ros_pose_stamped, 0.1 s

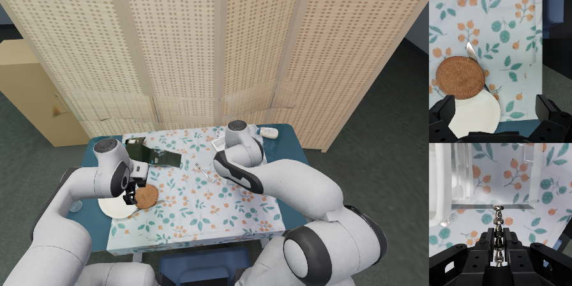R 429 -178 247, -2 -2 -100, -86 -50 3, 11. L 327 247 295, 0 0 -100, -100 1 0, 85. Camera -92 -69 1140, 62 -2 -78, -4 -100 -1
right_pose: {position: {x: 0.4285, y: -0.1775, z: 0.2469}, orientation: {x: 0.867, y: -0.499, z: -0.003, w: 0.014}}
right_gripper: {position: 0.0106}
left_pose: {position: {x: 0.3270, y: 0.2469, z: 0.2948}, orientation: {x: 0.703, y: -0.711, z: 0.001, w: 0.001}}
left_gripper: {position: 0.0849}

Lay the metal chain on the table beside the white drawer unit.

right_pose: {position: {x: 0.3861, y: -0.1129, z: 0.2262}, orientation: {x: 0.867, y: -0.499, z: -0.003, w: 0.003}}
right_gripper: {position: 0.0003}
